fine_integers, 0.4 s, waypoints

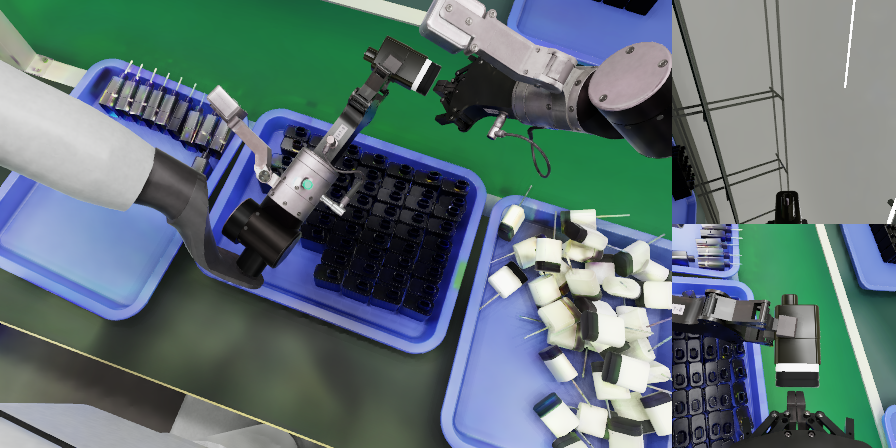R 544 -122 254, 38 60 -70, 92 -19 34, 0. L 544 -51 257, 89 -34 32, -35 -3 94, 23. Camera 156 -113 763, 33 11 -94, 32 -95 0
54400,-12213,25422,-19979,-18592,-11091,0,54372,-5144,25675,11553,6708,11713,2278

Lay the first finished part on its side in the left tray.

55216,-8983,25615,-19835,-18336,-11316,0,54442,-5050,25657,11557,6716,11716,0
